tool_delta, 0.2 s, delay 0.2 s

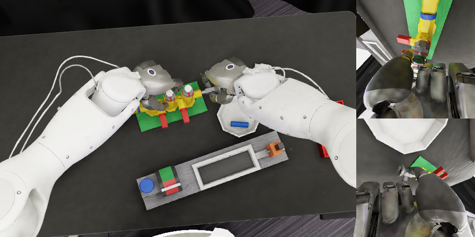R 90 914 314, -19 98 -5, 23 -1 -97, 10, tips -45 -89 194, -43 -105 193, -28 -76 99, -8 -78 92, 10 -84 81. L -25 886 283, 15 99 -7, 50 -1 87, 29, tips -44 81 199, -43 121 200, -19 77 101, 2 79 94, 19 86 84. Camera 956, 0 97 25, 100 0 0

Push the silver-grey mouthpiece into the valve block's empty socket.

R500504499500501501490i500500500 L501500500500500500471t500500500i500500500
